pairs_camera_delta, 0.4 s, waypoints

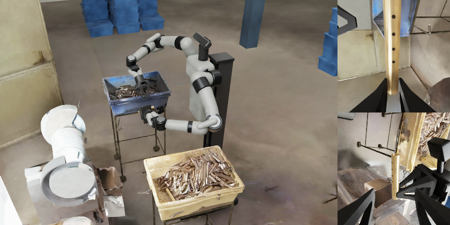R -145 -99 1862, 33 94 -6, 36 -18 -91, 50. L -166 -4 1822, -48 -16 86, 20 94 29, 14. Camera 1972, 0 -83 -56

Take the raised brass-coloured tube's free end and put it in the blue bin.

R: position x=+1 y=+1 z=+1 rotation rx=-0.2 ry=-0.2 rz=-0.3 grip=-1 | L: position x=-10 y=-14 z=+10 rotation rx=+0.0 ry=-0.1 rz=+1.1 grip=-14
